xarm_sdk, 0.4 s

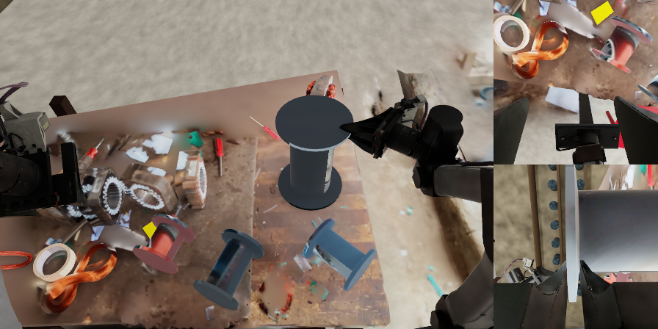R 415 -220 242, 74 67 -1, -1 -1 -100, 11. L 276 359 328, 51 1 -86, 1 -100 -1, 87. Camera -118 25 823, 64 -1 -77, -14 -99 -10
right.set_servo_cartesian([415.0, -220.1, 241.7, -90.8, -0.1, -47.6])
right.set_gripper_position(106)
left.set_servo_cartesian([276.4, 359.0, 328.0, -179.6, -30.8, 0.5])
left.set_gripper_position(850)

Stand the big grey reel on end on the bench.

right.set_servo_cartesian([410.8, -213.8, 247.7, -90.1, 0.0, -45.5])
right.set_gripper_position(0)
left.set_servo_cartesian([276.5, 359.0, 328.1, -179.6, -30.8, 0.5])
